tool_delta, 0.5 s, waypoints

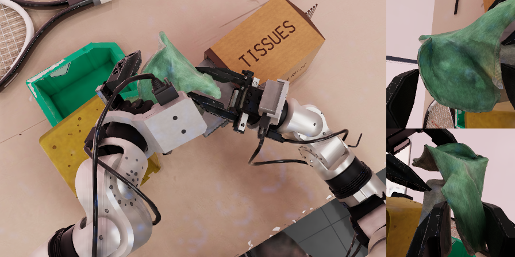R 6 614 221, -90 -38 23, 30 -14 94, 30. L -48 568 206, 25 49 84, 43 72 -55, 76. Camera 840, 0 97 25, 100 0 0

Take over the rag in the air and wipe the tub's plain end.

R500500500500500500470 L500501502500500500460
